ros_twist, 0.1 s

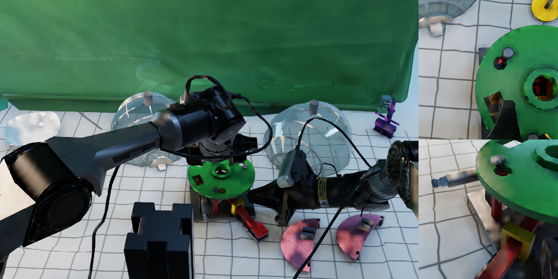R 408 -89 41, 25 89 -38, 96 -27 1, 0. L 416 -8 133, 52 4 -85, 12 -99 2, 51. Camera -228 -36 718, 76 5 -64, 6 -100 0

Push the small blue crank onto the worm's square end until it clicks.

right_twist: {linear: {x: 0.000, y: 0.000, z: 0.000}, angular: {x: 0.00, y: 0.00, z: 0.00}}
right_gripper: {position: 0.000}
left_twist: {linear: {x: 0.048, y: 0.250, z: -0.008}, angular: {x: 0.34, y: 0.32, z: -0.27}}
left_gripper: {position: 0.052}
